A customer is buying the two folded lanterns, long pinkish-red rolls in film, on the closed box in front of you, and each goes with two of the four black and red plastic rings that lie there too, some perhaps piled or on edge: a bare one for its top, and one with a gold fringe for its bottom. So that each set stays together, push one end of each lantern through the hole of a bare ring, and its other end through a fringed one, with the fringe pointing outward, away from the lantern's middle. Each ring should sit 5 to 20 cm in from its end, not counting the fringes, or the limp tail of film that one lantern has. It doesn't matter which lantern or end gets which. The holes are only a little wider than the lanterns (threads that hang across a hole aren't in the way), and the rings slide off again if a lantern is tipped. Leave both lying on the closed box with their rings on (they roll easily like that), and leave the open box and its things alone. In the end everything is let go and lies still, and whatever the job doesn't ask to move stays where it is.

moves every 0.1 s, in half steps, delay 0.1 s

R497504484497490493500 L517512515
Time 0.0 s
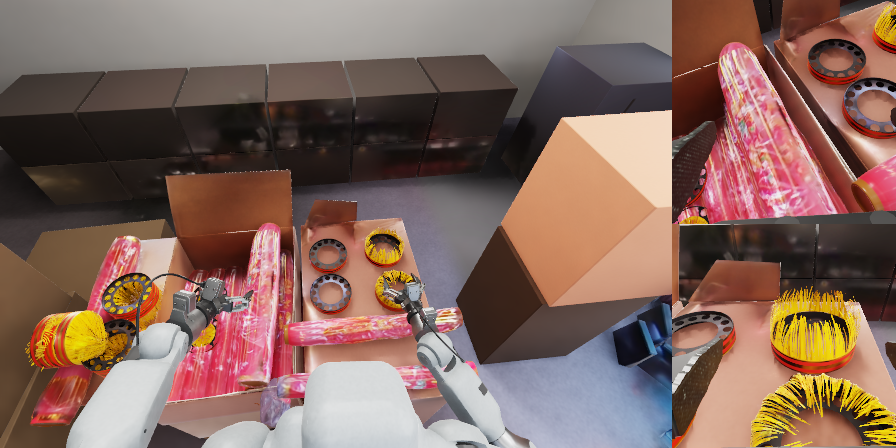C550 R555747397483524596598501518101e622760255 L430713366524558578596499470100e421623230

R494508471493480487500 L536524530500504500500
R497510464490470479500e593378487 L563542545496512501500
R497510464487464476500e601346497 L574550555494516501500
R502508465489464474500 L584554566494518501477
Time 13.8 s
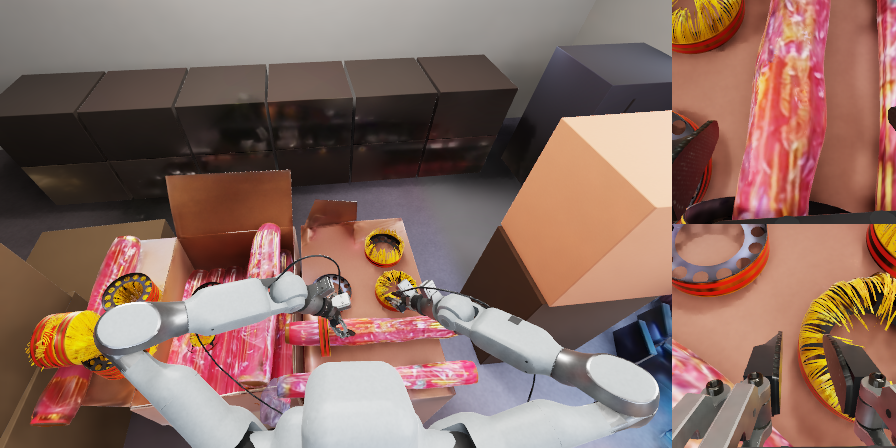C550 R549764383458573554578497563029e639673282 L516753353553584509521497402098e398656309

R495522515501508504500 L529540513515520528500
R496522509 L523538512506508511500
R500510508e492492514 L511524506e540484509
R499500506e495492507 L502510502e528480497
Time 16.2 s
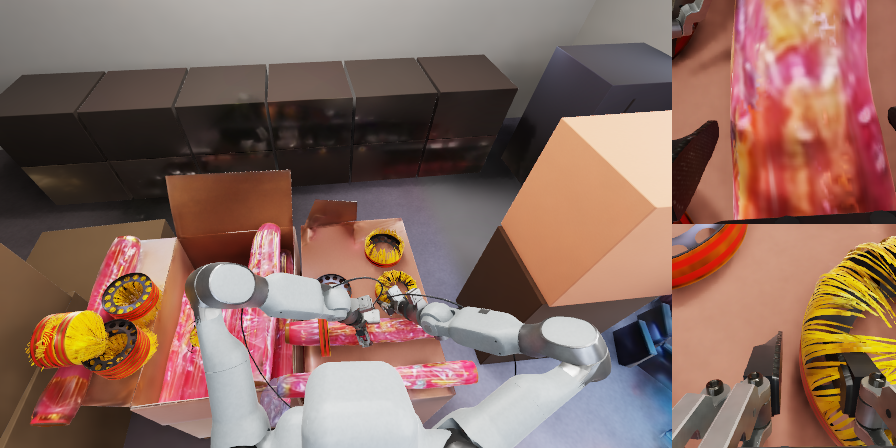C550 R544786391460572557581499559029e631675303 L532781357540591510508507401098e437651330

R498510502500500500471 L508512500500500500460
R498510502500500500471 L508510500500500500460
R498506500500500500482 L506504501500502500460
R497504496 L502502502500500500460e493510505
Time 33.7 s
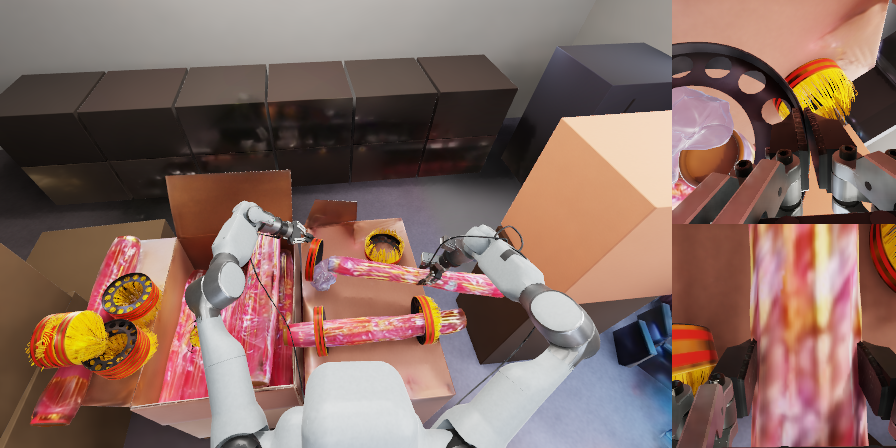C550 R578765402459590513518494598055e620663310 L484753437574566515517460590004e427674338

R493490507 L500496502
R493490505
R495490505
R495490505
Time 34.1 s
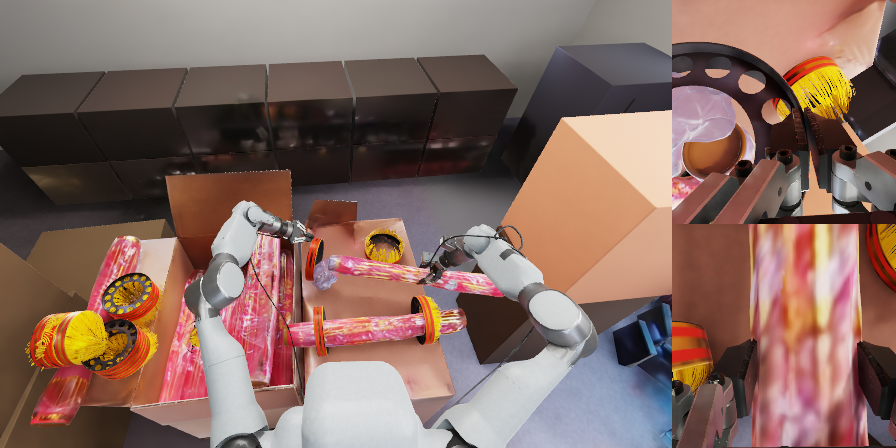C550 R579765402459590513518494598055e620663310 L484753437574565515517460590004e427674338

R497492505
R498496502
R498496502
hold
hold
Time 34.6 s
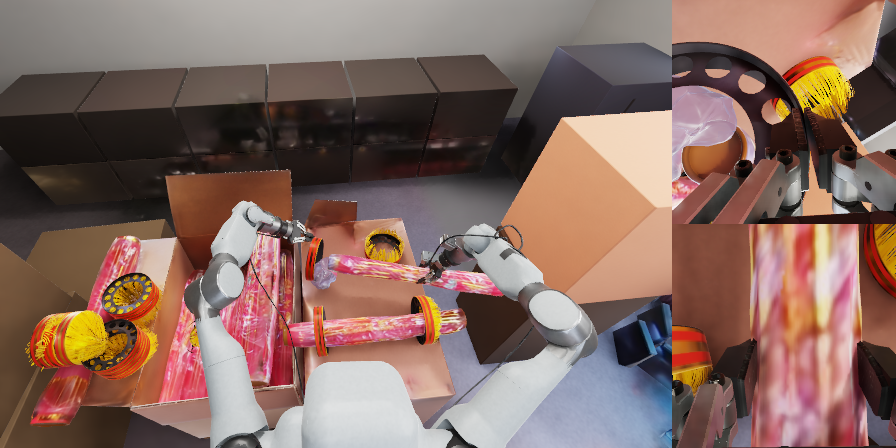C550 R578764403458590513518494598055e620663310 L484752437574565515516460590004e426674338

hold
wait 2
R488500502 L511504502
R476500504 L521510502
R472502503 L526512499
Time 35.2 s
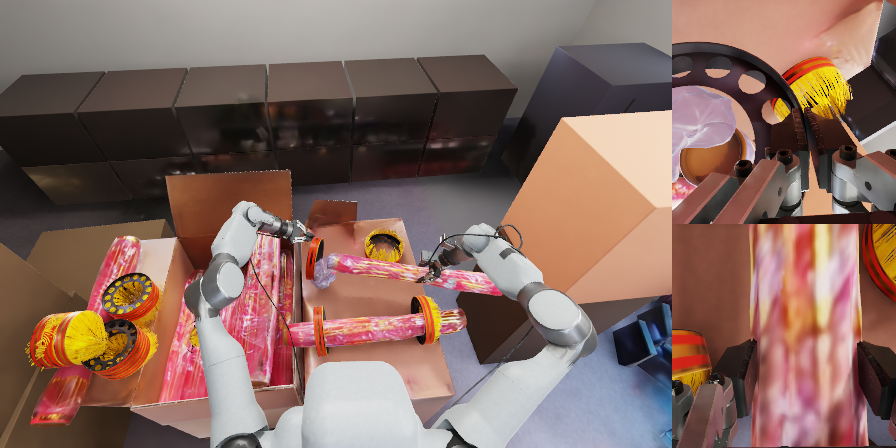C550 R577763403458590514518493598055e620663311 L484753437574565516516460590004e427674338

R476504501 L524510498
R480506500 L518506497e490508500
R480506500 L517504495e486508499
R480506500 L522498496
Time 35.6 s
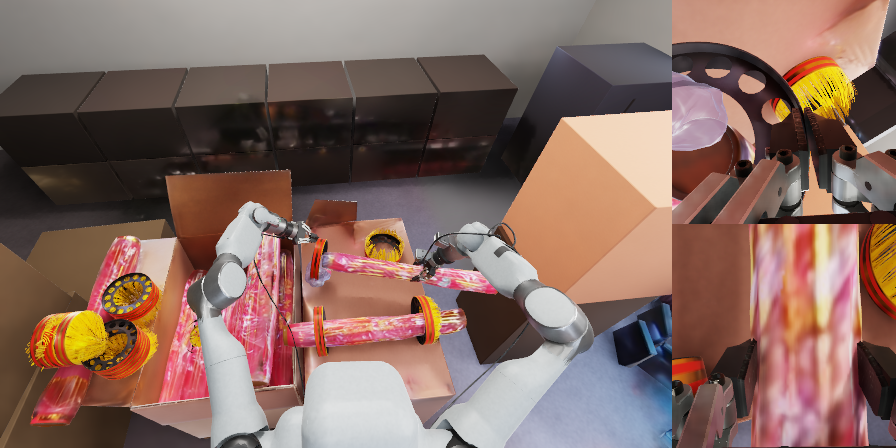C550 R572763404458590514517493598055e618662312 L488754437574566516516460590004e427675339

R478506500 L522502496
R474506503 L521504494
R472506501 L525504493
R466506502 L529504492e496502499
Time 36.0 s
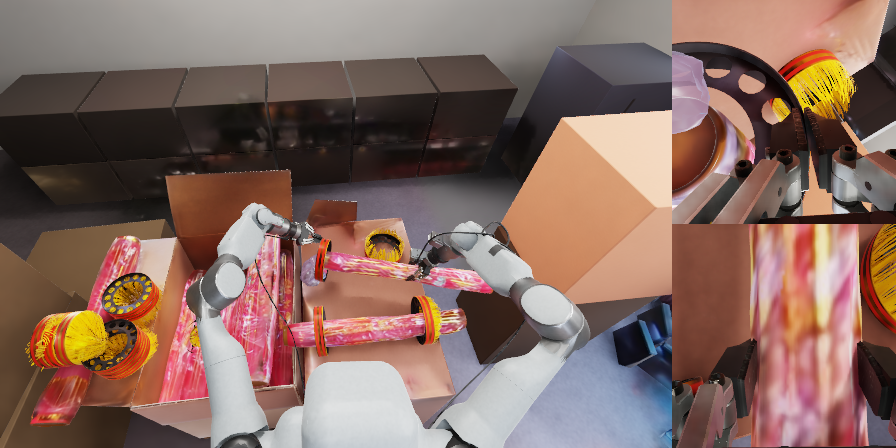C550 R568763405458590514517493598055e616662314 L492754437575565516515460590004e427675338

R462506503 L533508492e496504499
R458506504 L541502492
R458506504 L537504493
R452518503500494500490 L514514489500496500498
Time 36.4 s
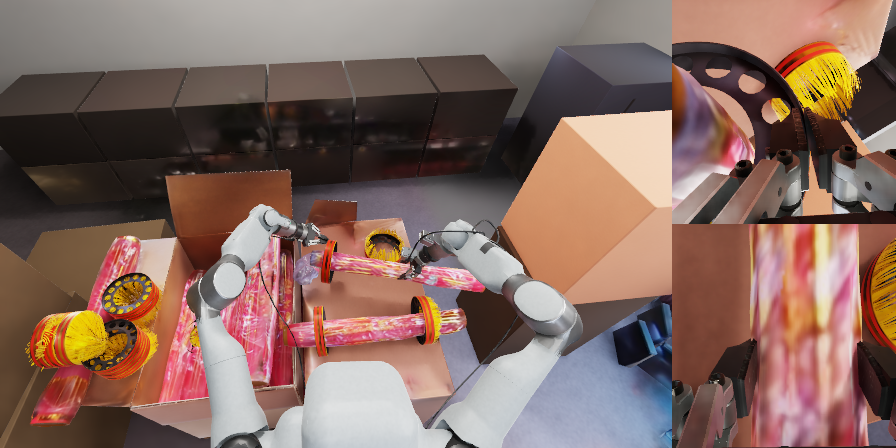C550 R560763407458590514518493598055e613661316 L498755436575565516515460590004e426675338

R446530504500490500490 L493522483500492502498
R440548505498482500490 L462538469498484502498
R439558510498478502490 L449544459498478502498e433468460
R463562507500482500490 L459548455498480500498e442478464
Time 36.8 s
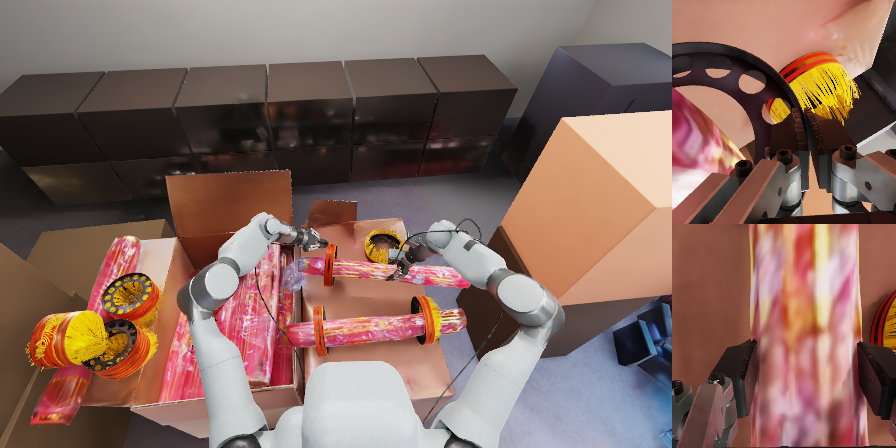C550 R548769408456589510508493599055e608664323 L495760434572565524507459591004e422671335

R488564502500486500490 L480542459498486498498
R502552502500494500490 L495534472498494500498
R502544500 L495528487
R500530500 L497518496500498500498
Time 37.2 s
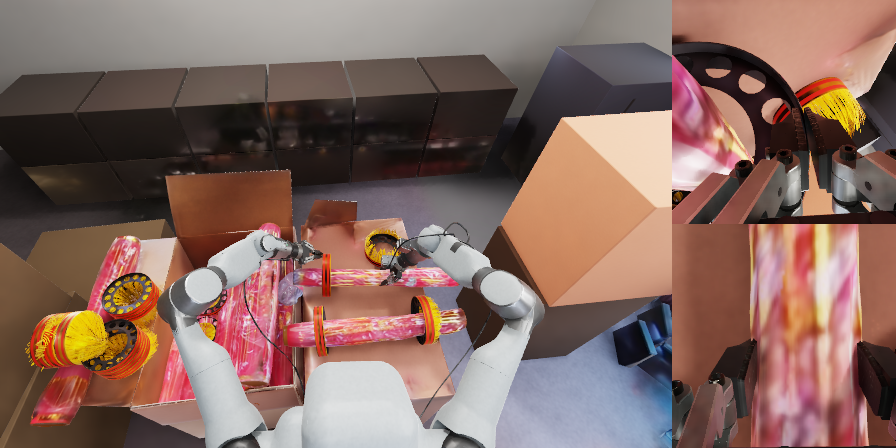C550 R545779409455589506500493600055e604670329 L491767428570565530498459591004e415669331

R502524498 L498516498
R502516500500500498526 L497512496498500500540
R502512500500500498526 L498510498498500500540
R504510499500500498523 L498504498500500500535
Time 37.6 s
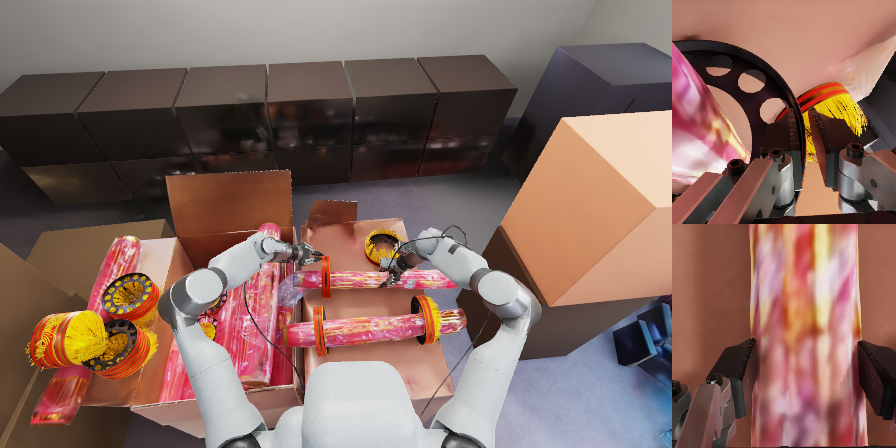C550 R544782409455589506500493600065e603672330 L490769428570564531497459591019e415670331

R506510497498500500508 L500504498500500500517
R506508497 L500502498500500500505
R505510495
R503506495
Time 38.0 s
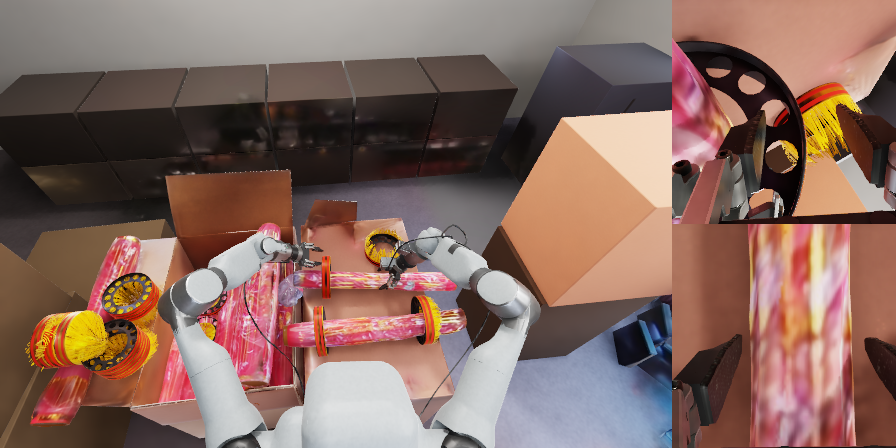C550 R544782409454589506500493600080e603672330 L490769428570564531497459591044e415670331

R502506498
R502504498
hold
hold
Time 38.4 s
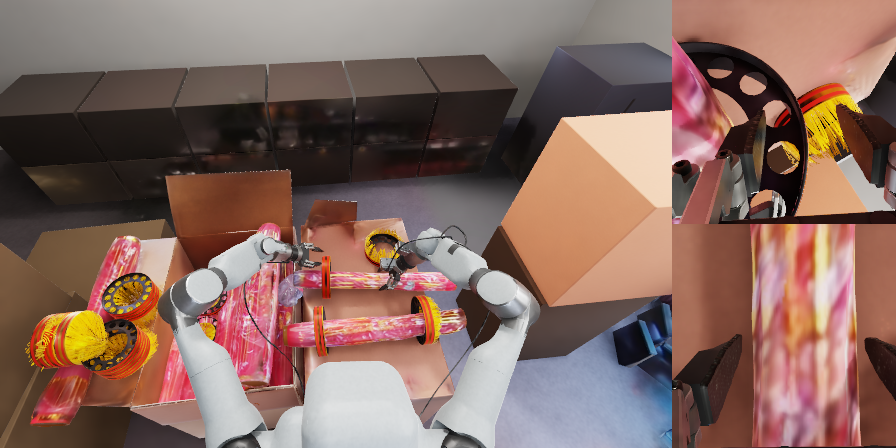C550 R544783409454589506500493600080e603672330 L490770428570564531497460591044e415670331

hold
R504494499 L471500499
R506490499 L445500500
R508486500 L424482486496492501500
R508482499 L426460473494488499500
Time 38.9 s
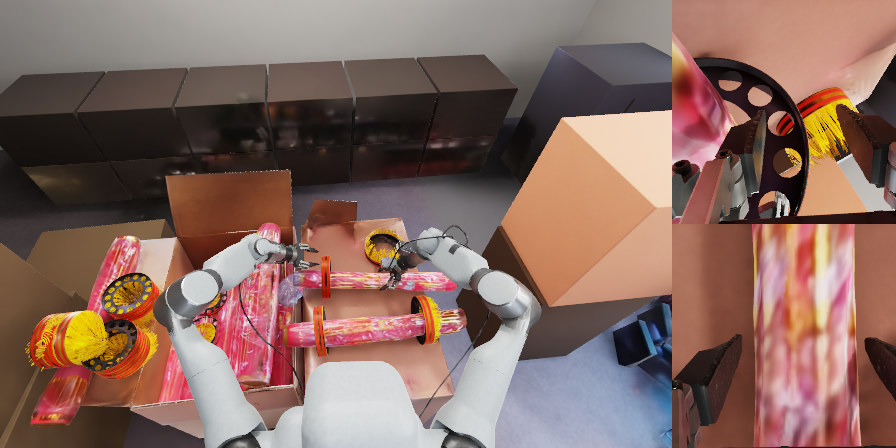C550 R545782409454589506500493600080e603672329 L483770427570565531496460592044e411670329

R510480498 L463448464484472493507
R510478500 L494452467477456488507
R512476500 L517458458475456486509
R514474499 L517460460475456488506e494446456
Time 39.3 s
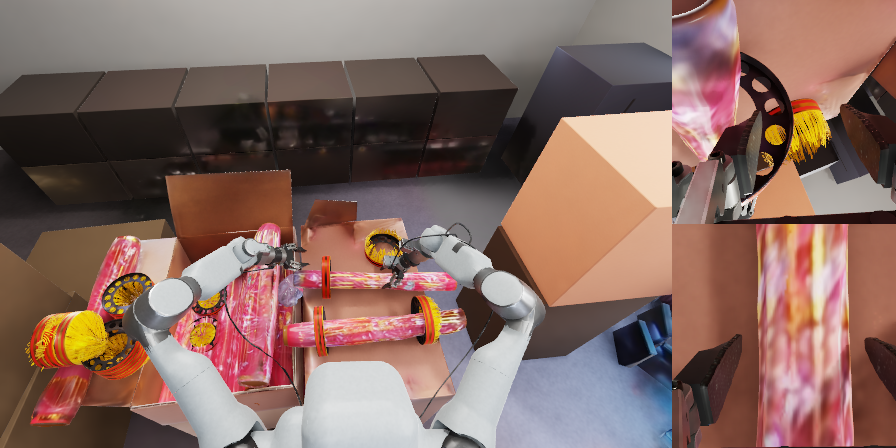C550 R547778408454589506500494600080e604670328 L476761422564565540471472592050e403662319

R516472499 L516460464475454486508e498448460
R514472497 L516462464477454488506
R514468499500506500500 L516464464477454486508
R516466501498508502500 L522462463477456484506
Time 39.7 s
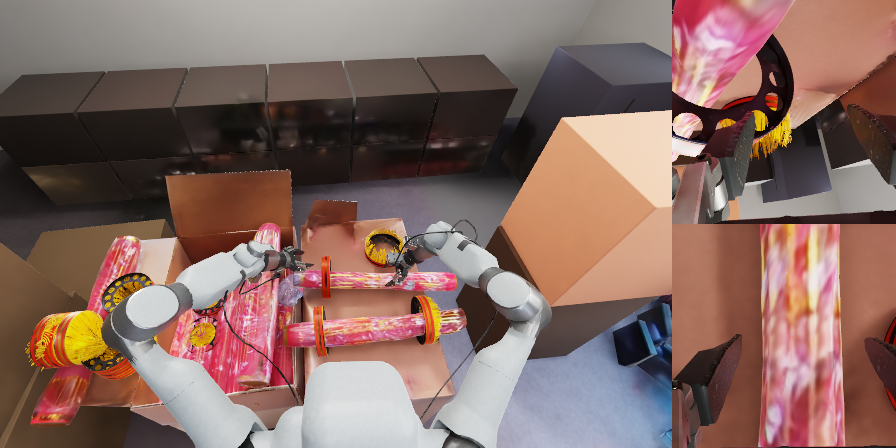C550 R550773408454589506501493600080e606668326 L477754416555568550438492578058e401653311

R515464505499510504489 L526460467479456484508
R516464509499512504489 L528462466481454483506e505468475
R512466520499512506478 L532464465480456481508e512466479
R509472527499510506484 L534468465481456483506
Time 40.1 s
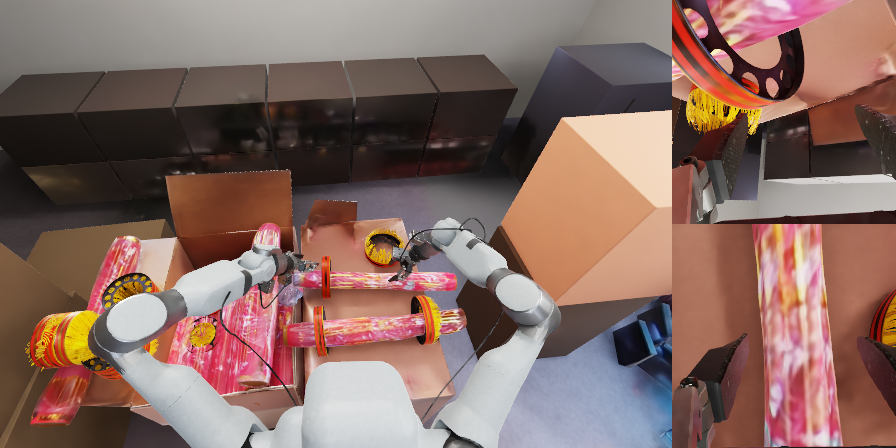C550 R553767409453588508508495600069e608666323 L480747410544570556415513551067e400648305

R505482536499510504476 L537472469480456481509
R499492537499510504484 L547474467482458479506
R495496536499510504478 L550482472482456479506
R496498533499510504485 L554488474481458477500
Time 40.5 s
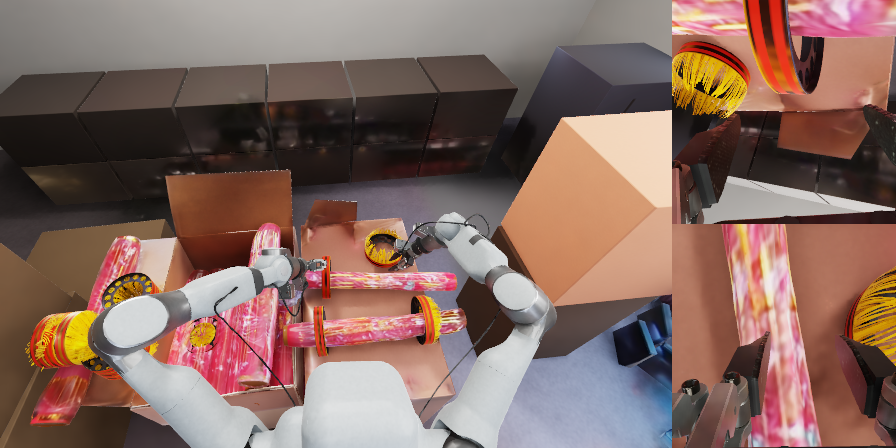C550 R554763415450586511515496599042e607668325 L486742405535573560406531516075e404644304

R496496533499508504489 L557496477481458475500
R496496531499508504500 L556504481479458475500e542490527
R496496533501508504500 L560512485479460475500e543494533
R495498529499508504500 L557512491481460475500
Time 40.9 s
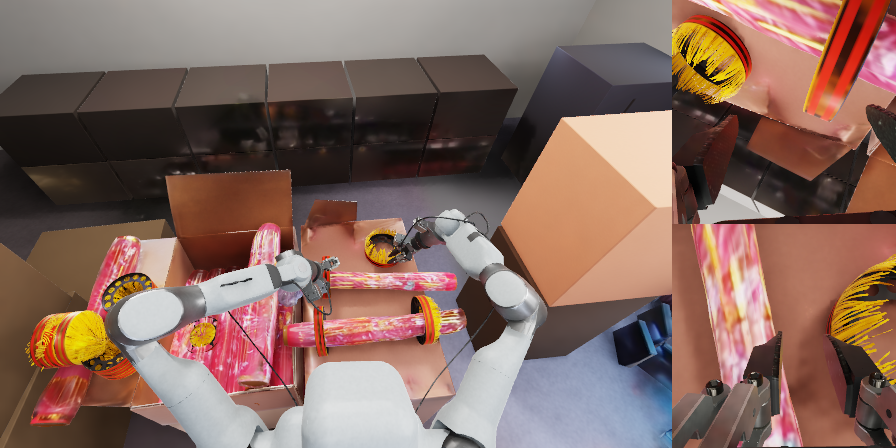C550 R553763421448585513521498598029e605671328 L497742400529576559414548480078e410642309

R495498527498508502500 L556518494478460472500
R495498527498508502500 L556520496476460470500
R495498525499506504500 L555522498476462470500
R496504523501506504500 L557524497476462470500
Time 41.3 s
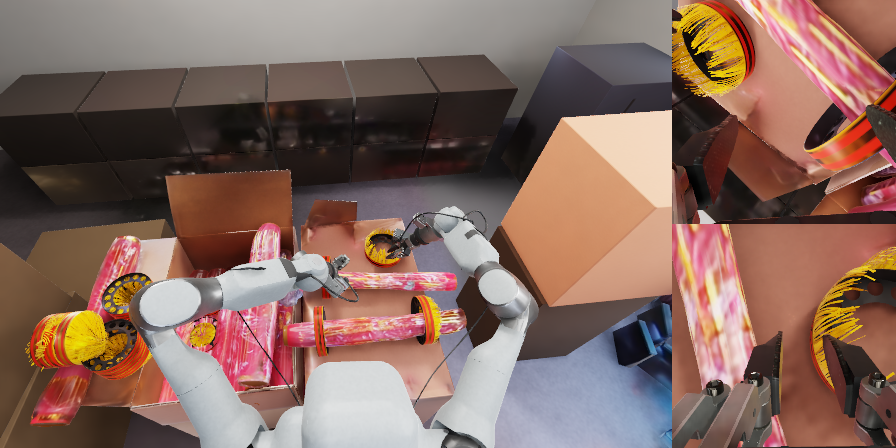C550 R552762427447584515526499597029e602673330 L506746399527580554436557448078e415646316

R496508521500506502500 L557526499474462468500e524528538
R493510518498506502500 L557526501473464466500e525526534
R492512514 L552526506474464468500
R494514511 L550528505472466469500
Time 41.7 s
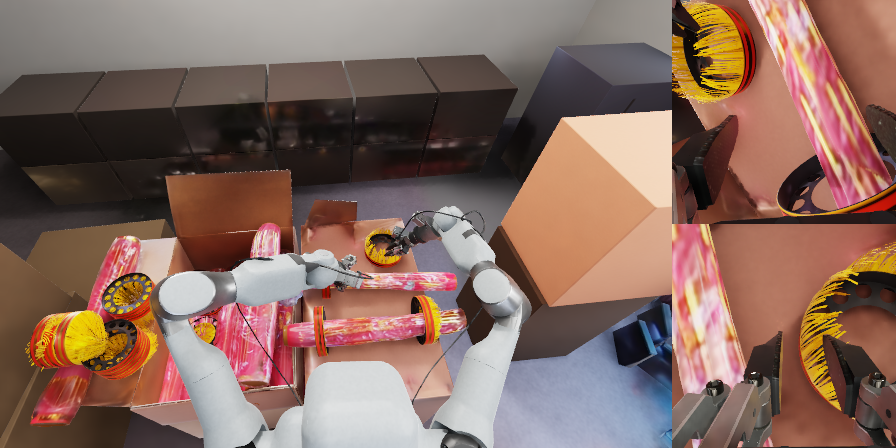C550 R552764430447583516530500596029e601676332 L517752398531583546467555423078e419652324

R493512507500502502500 L554534506472468471500
R493512505 L553538510472470473500e535526532
R494512503 L545538512483482483500e547504524
R494512501 L526536521495492495500
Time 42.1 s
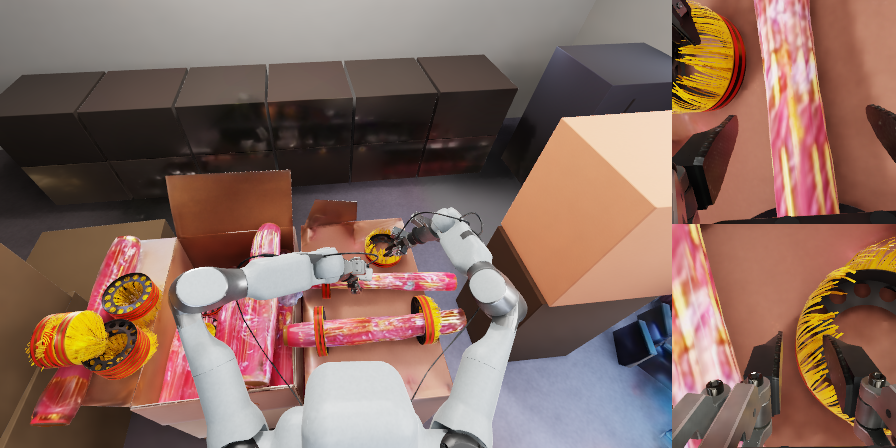C550 R551767431446583517531501595029e600678334 L527759398539584537495542409078e422660331

R494506503 L513522514
R494500503 L505510503e511498504
R496498503 Le508492499
R496498503 L501498504
